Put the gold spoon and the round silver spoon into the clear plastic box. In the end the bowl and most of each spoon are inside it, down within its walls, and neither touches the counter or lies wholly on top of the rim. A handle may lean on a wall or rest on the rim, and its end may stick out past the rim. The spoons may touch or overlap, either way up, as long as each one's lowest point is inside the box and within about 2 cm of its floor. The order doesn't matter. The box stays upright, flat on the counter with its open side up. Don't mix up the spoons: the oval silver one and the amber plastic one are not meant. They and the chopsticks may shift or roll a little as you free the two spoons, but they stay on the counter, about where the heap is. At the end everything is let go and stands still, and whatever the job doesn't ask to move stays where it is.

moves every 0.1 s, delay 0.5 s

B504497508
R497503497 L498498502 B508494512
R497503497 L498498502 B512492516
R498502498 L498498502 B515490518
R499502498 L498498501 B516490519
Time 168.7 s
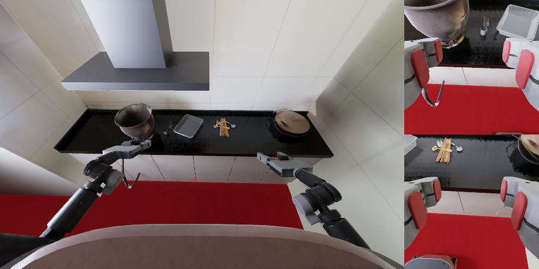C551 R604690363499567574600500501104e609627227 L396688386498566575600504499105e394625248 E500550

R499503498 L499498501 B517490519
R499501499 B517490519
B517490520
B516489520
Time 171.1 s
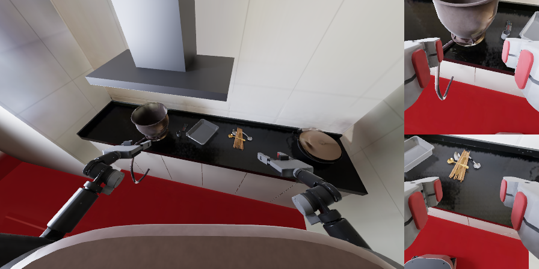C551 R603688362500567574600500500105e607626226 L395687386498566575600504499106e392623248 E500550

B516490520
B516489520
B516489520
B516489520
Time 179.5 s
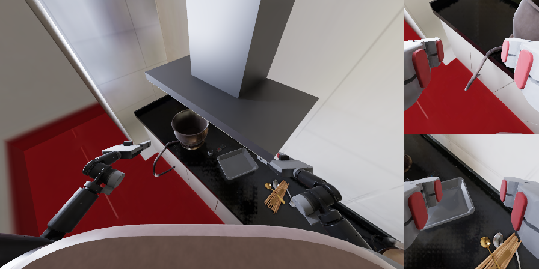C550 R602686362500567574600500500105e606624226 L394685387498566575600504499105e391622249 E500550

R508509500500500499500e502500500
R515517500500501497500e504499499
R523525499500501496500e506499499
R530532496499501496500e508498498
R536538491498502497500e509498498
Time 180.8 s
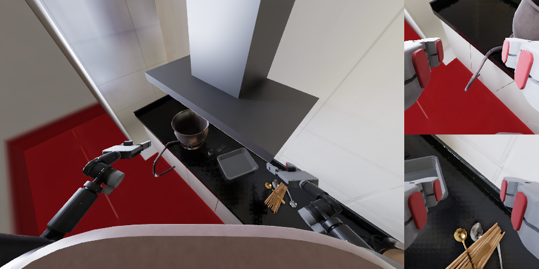C550 R628715354507569572600492497106e613622224 L394685387498566575600504499105e391622249 E500550

R527522463497503504500e509497498
R521517467497503503500e506497498
R515512475498502502500e504498498
R508506486e502499499
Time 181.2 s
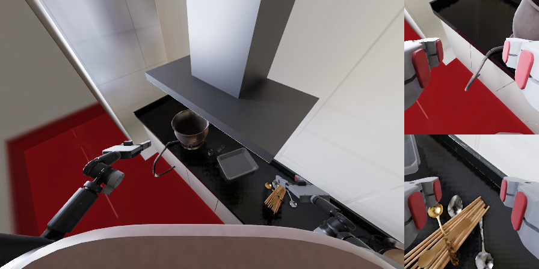C550 R644731338508572569600494495106e617620222 L394685387498566575600504499104e391622249 E500550

R504502494e501500499
hold
hold
hold
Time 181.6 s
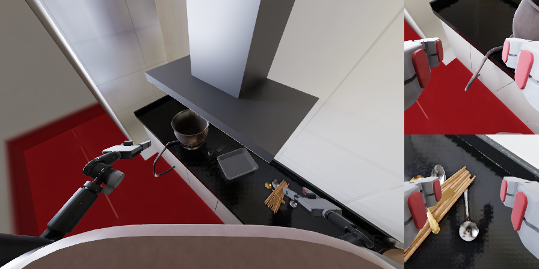C550 R652738325507575566600499492106e620619222 L394685387498566575600504499106e391622249 E500550

hold
hold
hold
hold
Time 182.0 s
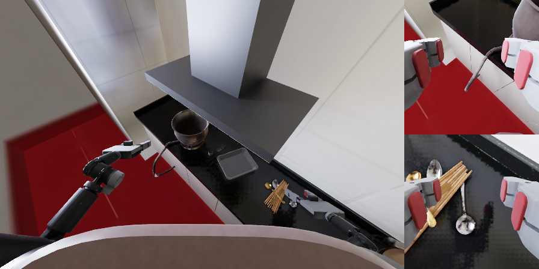C550 R654739323506575565600499491106e620619221 L394685387498566575600504499105e391622249 E500550

hold
hold
hold
hold
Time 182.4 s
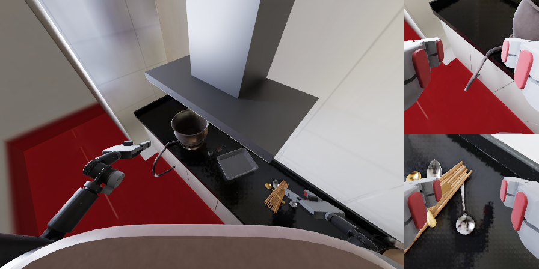C550 R654739323506575565600499491106e620619221 L394685387498566575600504499105e391622249 E500550

hold
hold
hold
hold
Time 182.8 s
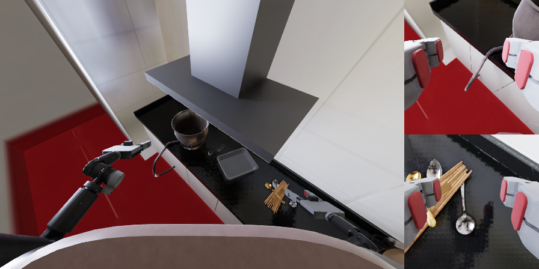C550 R654739323506575565600499491106e620619221 L394685387498566575600504499104e391622249 E500550

hold
hold
hold
hold
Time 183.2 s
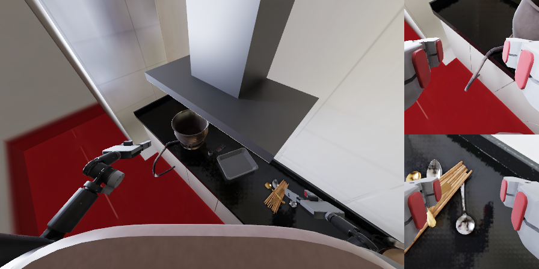C550 R654739323506575565600499491106e620619221 L394685387498566575600504499104e391622249 E500550

R497503500505500500460
R496504500511500499460
R495505500510501500466
R497503502507501501462
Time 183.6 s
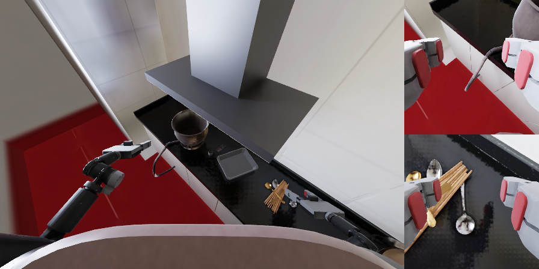C550 R654739323506575565600499491106e620619222 L394685387498566575600504499106e391622249 E500550

R499502501506500500506
R499503501507500499500
R497503500509499499500e494530478 Le495526504
R498507498509499499500e495533480 L500502501e495530505
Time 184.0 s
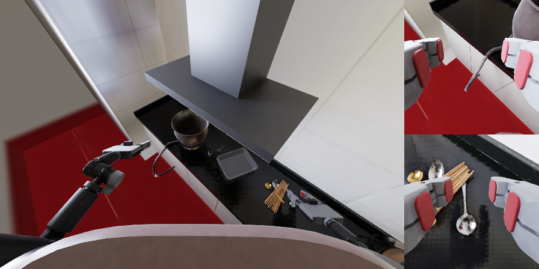C550 R652741322507568573600499492023e616620228 L394685387498566575600504499106e391622249 E500550

R498507498507500499500e495530485 Le496527506
R498506499507500500500e495528487 L500497500e496525507
R499506499506500500500 L501495499
R499506499505500499500 L501494499
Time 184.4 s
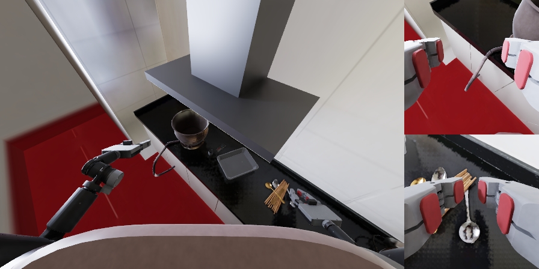C549 R649733328505562578600500493030e615615238 L391678388497566575600504500105e390617250 E500550

R498504499505500500500 L501492499
R498505499505500500500 L501492499
R498504500505500500500 L501491499
R498505500505500500500 L501492499
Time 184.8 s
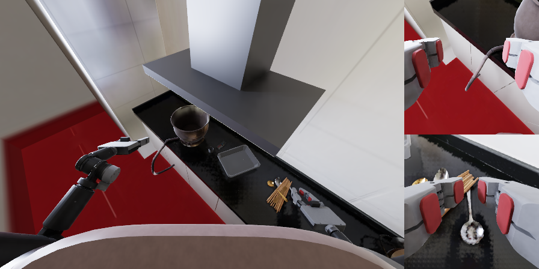C550 R651733325507555583600500492028e615624231 L395678390498566575600504499105e391624254 E500550

R499507500503500500500 L501492499
R499511499502500500500 L501493499
R501512500e499517501 L500492499
R501516500 L500494500
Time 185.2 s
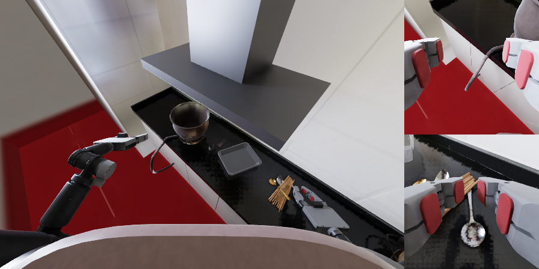C551 R649725322506547588600500493028e613623224 L394668387498566575600504499105e389623254 E500550

R500512500 L500494500
R500508500 L500494499
R500506500 L500493499
R500507500 L500494500
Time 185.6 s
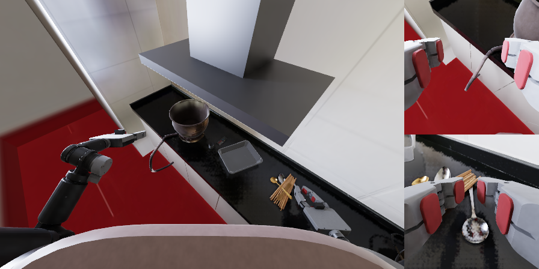C550 R652720323506544589600500493028e616621225 L397660387498566575600504499105e392620256 E500550

R500504501 L500495499
R500503500 L500497500
R500500500500500500485 L500497500
R501500500500500500482 L500498499
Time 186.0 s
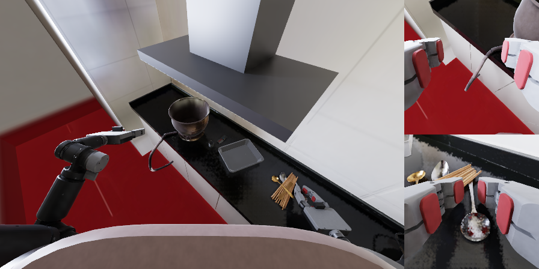C550 R651719325505544590600500495029e616622227 L395656386497566575600504500105e392619257 E500550

hold
hold
hold
hold
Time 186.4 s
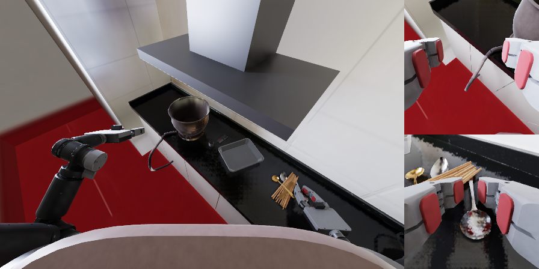C550 R651719321506544590600500494022e615621224 L396653385498566575600504499105e391618257 E500550

hold
hold
hold
hold
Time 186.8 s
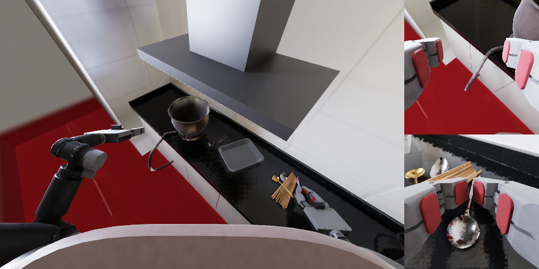C550 R651719321506544590600500494011e615621224 L396652385498566575600504499104e391618258 E500550

hold
hold
hold
hold
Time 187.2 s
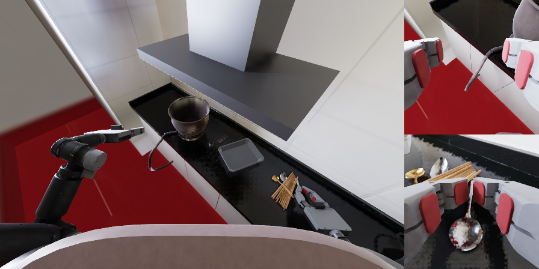C550 R651719321506544590600500494012e615621224 L396652385498566575600504499105e391618258 E500550

hold
hold
hold
hold
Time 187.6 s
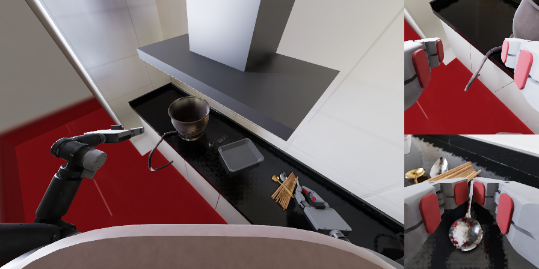C550 R651719321506544590600500494012e615621224 L396652385498566575600504499106e391618258 E500550

hold
hold
hold
R501500497
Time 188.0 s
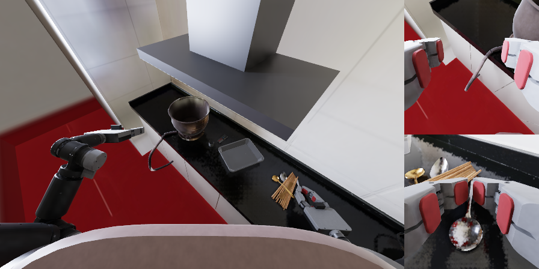C550 R651719321506544590600500494012e615621224 L396652385498566575600504499105e391618258 E500550

R502500495
R503500492
R504501489
R505501488
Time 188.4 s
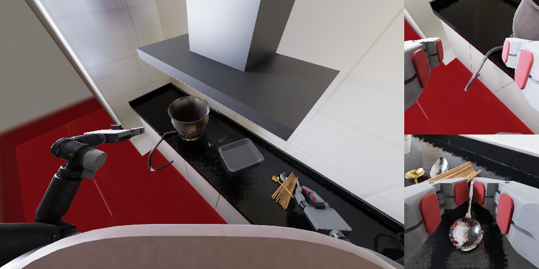C550 R651719321506544590600500494012e615621224 L396652385498566575600504499104e391618258 E500550

R505500488
R505500489
R505500488
R504499489
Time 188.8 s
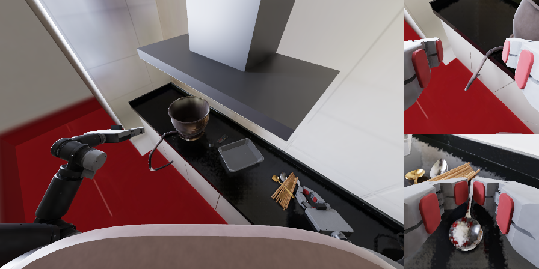C550 R652718319506544590600500493012e616621223 L396652385498566575600504499105e391618258 E500550

R504497489
R504494491
R503491493
R502489496
